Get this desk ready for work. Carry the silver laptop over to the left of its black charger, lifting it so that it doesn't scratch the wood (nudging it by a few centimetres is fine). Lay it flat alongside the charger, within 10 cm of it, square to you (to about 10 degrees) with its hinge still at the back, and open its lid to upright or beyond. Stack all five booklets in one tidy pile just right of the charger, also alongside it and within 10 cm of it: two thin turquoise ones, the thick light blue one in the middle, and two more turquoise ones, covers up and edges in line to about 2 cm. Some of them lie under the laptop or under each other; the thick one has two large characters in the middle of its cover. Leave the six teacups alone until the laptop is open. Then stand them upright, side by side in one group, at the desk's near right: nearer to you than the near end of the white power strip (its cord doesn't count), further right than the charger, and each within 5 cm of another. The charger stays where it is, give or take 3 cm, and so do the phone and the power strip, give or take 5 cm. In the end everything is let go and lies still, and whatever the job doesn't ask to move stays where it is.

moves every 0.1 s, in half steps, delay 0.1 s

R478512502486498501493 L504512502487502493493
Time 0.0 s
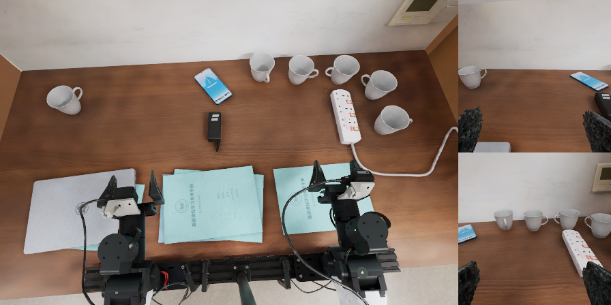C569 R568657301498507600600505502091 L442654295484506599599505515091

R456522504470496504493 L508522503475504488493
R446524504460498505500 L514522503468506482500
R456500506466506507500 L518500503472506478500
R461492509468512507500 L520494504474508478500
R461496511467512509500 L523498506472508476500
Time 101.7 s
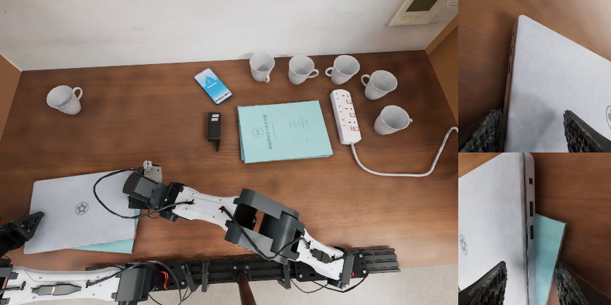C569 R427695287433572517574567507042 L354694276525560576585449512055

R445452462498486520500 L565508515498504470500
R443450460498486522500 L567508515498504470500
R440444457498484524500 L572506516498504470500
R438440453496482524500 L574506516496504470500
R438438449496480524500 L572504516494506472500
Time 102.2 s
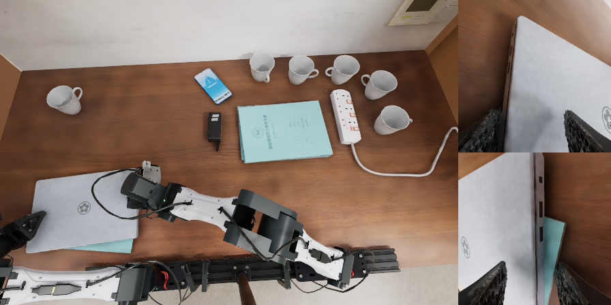C569 R426695287433572518574567507042 L357694277527556578582444511055

R440438449496480524500 L565504515492506475500
R440434447496480526500 L565504513492508477500
R437430443494478527500 L569504512490508477500
R435426441494478529500 L573502514490508475500
R431424439494476529500 L579502514490508473500
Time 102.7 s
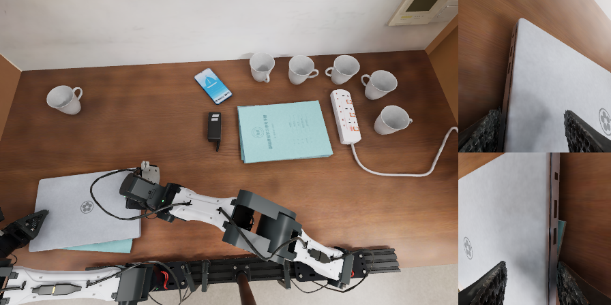C569 R426695287433572518574567507042 L358694277527555579582443511056

R431424439494476529500 L577502514490508471500
R431424439494476531500 L577502514490508471500
R431424439494476531500 L577502514490508471500
R433424439494476531500 L577502514490508471500
R433424439494476531500 L577502514490508471500
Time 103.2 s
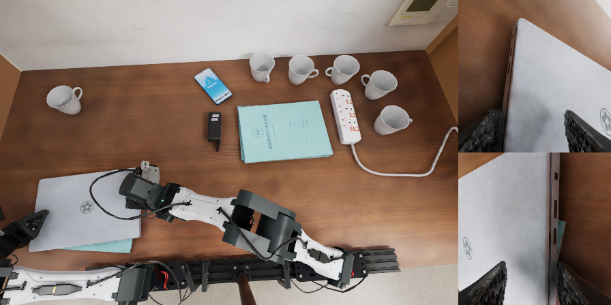C569 R426695287433572518574567507042 L358694277527555579582444511056

R433424439494476531500 L577502514489508469500
R433424439494476531500 L577502514489508469500
R433424439494476531500 L577502514489508469500
R433422439494476531495 L573504512490508471495
R433422439494476531495 L569506512490508471495
R433418439495476533490 L565506513490508471490
R433416441495476533490 L563506511490508471490
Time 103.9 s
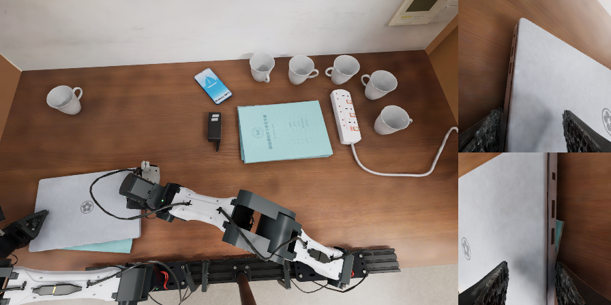C569 R426696287434573518575566506036 L358695277526556578583445512050

R431412439495476535490 L561504513492508471490
R424402434495472541490 L561504515495506468490
R431408439495474537495 L563502515495506468490
R433410439495476537495 L568500517495506468490
R433408437495476535495 L568500517495506468495
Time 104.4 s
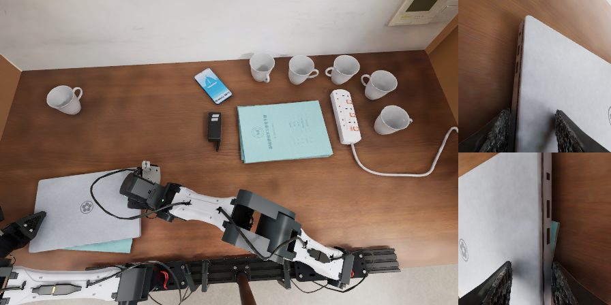C569 R426696287434573518575566507033 L356695277526558577583446512039

R433410437495476535505 L568500517495506468495
R433410437495476535500 L568500517495506468495
R433410437495476535500 L570500516495506468505
R433410439495476535500 L570500516495506468500
R433408439495476535500 L570500516495506468500
R433396441495476537500 L564492517498506470500
R431384443497476538500 L558484517500506472500
R431386443497476538500 L560484517500506470500
R431386441497476538500 L562486517500506472500
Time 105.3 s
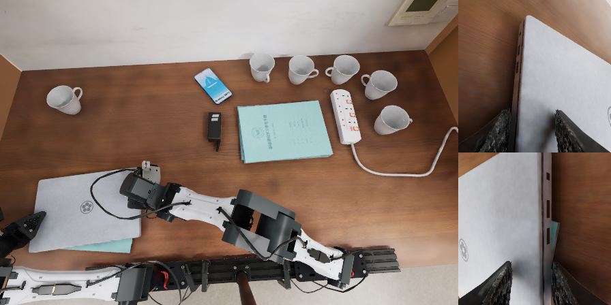C569 R426696287434573518575566507033 L356695277527558577583445512038

R431386443497476538500 L562486519500504472500
R433386443497476538500 L564486519500504472500
R431386443497476538500 L562486519500504472500
R433386441497476538500 L562486519500504474500
R431386443497476538500 L562484519500504474500
R433386443497476538500 L560484519500504474500
R433386443497476538500 L560484519500504474500
R431386441497476538500 L560484519500504474500
R433386443497476538500 L560484519500504474500
R433386443497476538500 L560484519500504474500
R433386441497476538500 L560484519500504474500
R500500500500500500500 L500500500500500500500
hold
R496492496 L506500502
R496490494 L506500502
R498490494 L506500502
R500488494 L508500501
R502486494 L508500501
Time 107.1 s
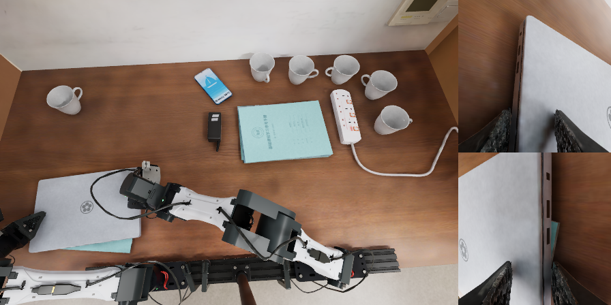C569 R426696287434573518575566507033 L356695277527558577582445512038

R504486494 L508500501
R504484494 L508500501
R505484492 L508500501
R507482491 L508500501
R507482491 L508500501
R507482491 L508500501
R507482491 L508500501
R503470492500498506500 L506494504
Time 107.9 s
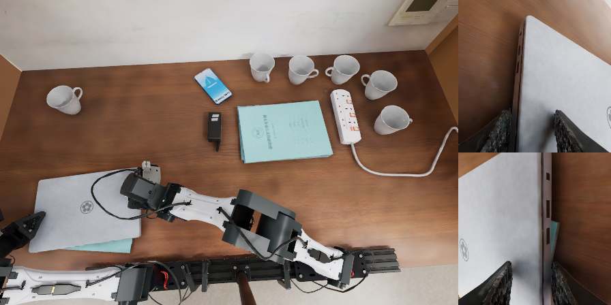C569 R426696287433572518574567507033 L356695277527558577582445512038

R499460492501496508500 L506490505502500498500
R495450492501496510500 L507484507504500498500
R491438493501496512500 L505480510506500498500
R487428493501496514500 L505474512508498497500
R483418493503496518500 L503468512508498499500
R479408494504494520500 L503464514510498499500
R475398494504494522500 L503458516512498499500
R471388492504494526500 L501454518514498499500
R467378495506494528500 L502448520514496501500
R465370495506494530500 L500442522516496501500
R463360495506494530500 L502436524516496501500
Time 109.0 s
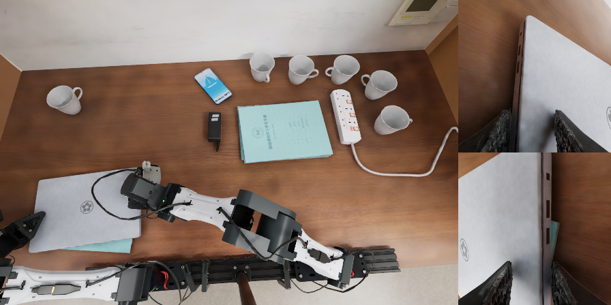C569 R426696287433572518574567507032 L356695277528558577582444512038

R463360495506494530500 L500438524516496501500
R463360495507494532500 L500438522516496501500
R463360495507494532500 L500438522516496501500
R463360495506494530500 L500438522516496501500
R463360495506494530500 L500438522516496501500
R463360495507494532500 L500438522516496501500
R464362497506494530500 L500438522516496501500
R468356497506494528500 L502430524516496501500
R468358497506494528500 L502430524516496501500
R466360499506494530500 L500430524518496503500
R466356499506494530500 L500422526516496503500
R466356499506494530500 L500422526516496503500
R466356499506494530500 L500422526518496505505
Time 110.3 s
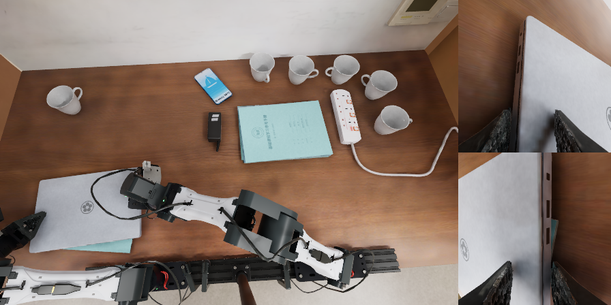C569 R427695287434573518575566506032 L357695277529557577581443513037

R464360501507494532500 L498424526518496505500
R464360501509494531500 L498424526518496505500
R464360501507494532500 L498424526518496505500
R464362501507494532500 L498424526518496505500
R464360501507494532500 L498424526519496507500
R464362499507494532500 L498424526519496507500
R464362499507494532500 L498424526518496505500
R464362501507494532500 L498424526518496505500
R464362501507494532500 L498424526518496505500
R464362499507494532500 L498424526519496507500
R464362499507494532500 L498424526518496505500
R500500500500500500500 L500500500500500500500
hold
R498494500 L500496502
R496492500 L500494502
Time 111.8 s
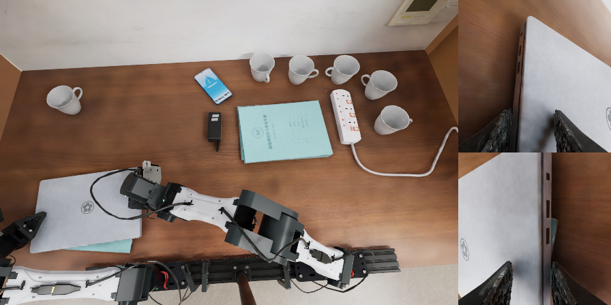C569 R427695287434573518575566507032 L357695276529557577581442513037

R498492500 L500494502
R496490498 L499478508504500502500
R494486496 L497462514510498501500
R492482497500498504500 L495446518514496503500
R492478497 L494434523516496503500
R492478497 L494432523516496503500
R494466498 L496422524516496503500
R494454500 L498410526516496503500
R494440502500498506500 L500400528516496505505
R493426507501498508500 L500390530517496507500
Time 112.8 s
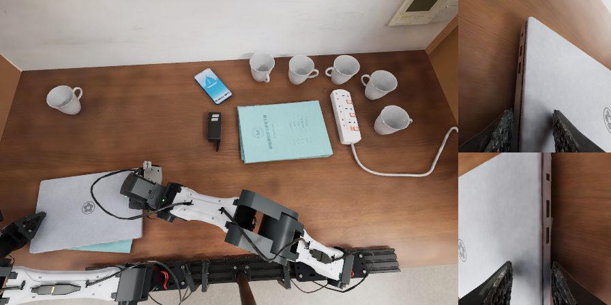C569 R428695287436575517577564505032 L357695276530558576579441514035

R491428507503498510500 L500390530519496507500
R488430505503498512500 L499392532519496509505
R486430505503498514500 L495394533521496510500
R484430505503498514500 L495394533521496510500
R484430505505498514500 L495396533521496510500
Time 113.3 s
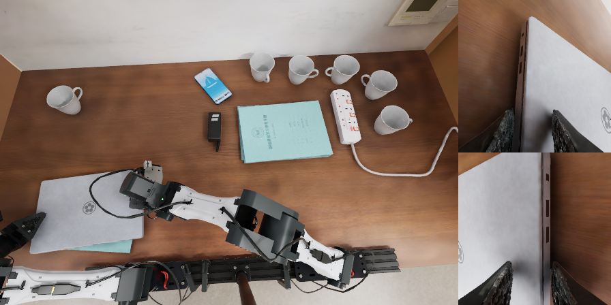C569 R429695287438577517578562505032 L358694276531558575578439514033

R484428505505498514500 L495396533521496512500
R484430505505498514500 L493396533521496512500
R482434505505498516500 L493396533521496512505
R480440506505496516500 L488402531521494514500
R480448504505496514500 L490412529521494512500
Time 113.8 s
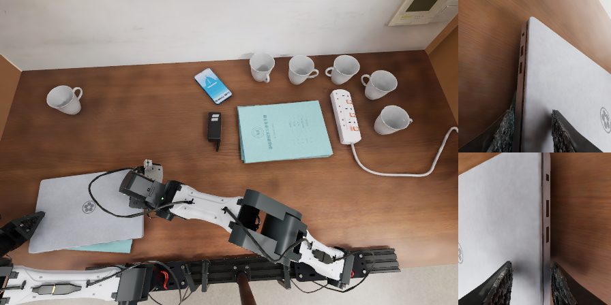C569 R430693287438577517578562504032 L359691276532558575578439514033

R482452503505496514500 L490416529521494512500
R482456501503496512500 L490424527521494510500
R484460499503496510500 L492432525521496508500
R486468497503496508500 L494442521519496509500
R486474495503496508500 L493450519517496507500
